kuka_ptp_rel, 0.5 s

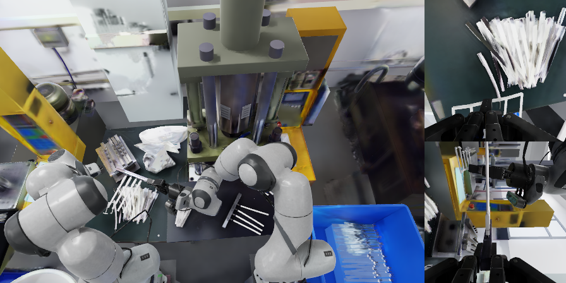R joints 4 42 38 -133 150 112 75, 405 261 203, 43 90 1, 0 -1 100, 16. L joints 22 7 11 -141 -3 135 46, 347 505 151, -19 -14 -97, -18 -97 17, 2. Camera -101 -28 1327, 53 -1 -85, -6 -100 -2

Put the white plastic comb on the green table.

R: PTP_REL {A1 -0.01, A2 -0.08, A3 0.06, A4 -0.18, A5 0.25, A6 0.10, A7 -0.22}
R: GRIP(0.0)
L: PTP_REL {A1 4.14, A2 5.71, A3 1.52, A4 1.16, A5 -2.99, A6 3.33, A7 4.89}
L: GRIP(0.4)
